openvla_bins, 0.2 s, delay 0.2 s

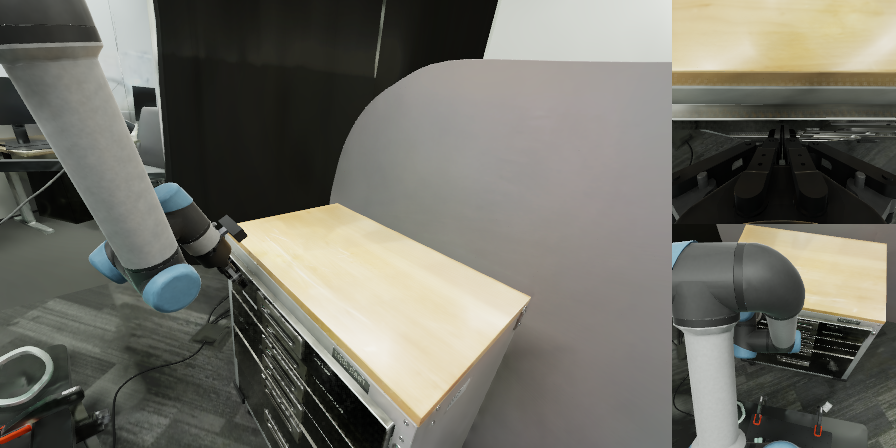R -244 149 727, 29 69 66, 65 36 -67, 1. Camera 383, 9 -91 -40

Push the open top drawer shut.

128 128 128 128 128 128 0
